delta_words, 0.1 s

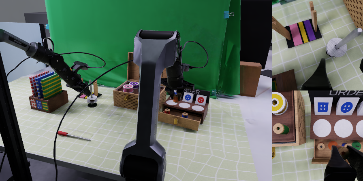R 165 375 815, 18 92 36, 89 0 -46, 21. L -245 400 929, 37 82 43, 75 1 -66, 65. Camera 490, 0 39 92, 100 0 0

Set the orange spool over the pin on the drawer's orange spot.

R right 2 down 18 tipaway 0 close 21 L right 0 tipaway 0 open 1
